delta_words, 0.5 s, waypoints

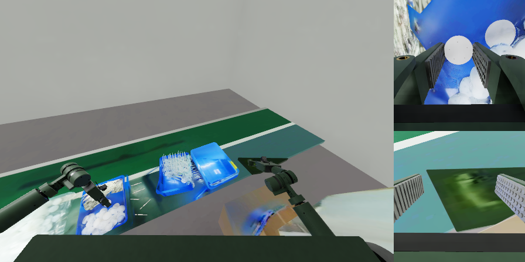R 412 735 565, -1 66 76, 100 4 -2, 85. L -541 806 315, 0 100 0, 83 0 -56, 36. Base. Camera 835, 0 63 78, 100 0 0

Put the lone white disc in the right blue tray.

R right 0 L right 9 up 27 away 4 tipaway 0 close 7 B500500500
